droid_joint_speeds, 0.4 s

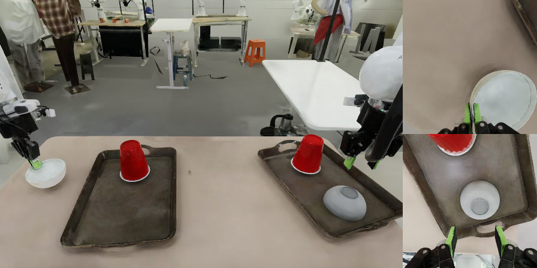R joints -1 -24 -5 -142 -1 118 -6, 409 -456 161, -1 4 -100, 1 -100 -4, 61. L joints -6 10 20 -120 -15 119 54, 518 501 62, -12 -21 -97, -48 -84 24, 4. Camera -90 -35 576, 84 0 -54, 0 -100 1

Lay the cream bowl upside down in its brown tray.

[0.22, 0.00, -0.18, 0.15, 0.70, -0.24, -0.23, 0.29, 0.00, -0.18, -0.05, 0.06, -0.25, -0.34, 0.04, 1.00]
